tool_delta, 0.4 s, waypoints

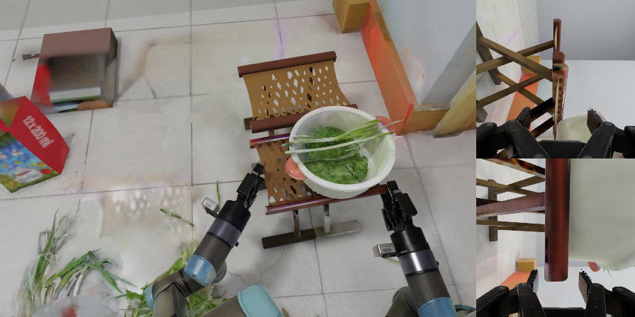R 353 895 375, -17 -2 98, 0 -100 -2, 55. L 22 903 432, 50 -2 87, 0 -100 -2, 76. Camera 1213, -4 88 47, 100 4 0

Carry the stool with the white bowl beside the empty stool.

R477501495500500500533 L509503474500500500511
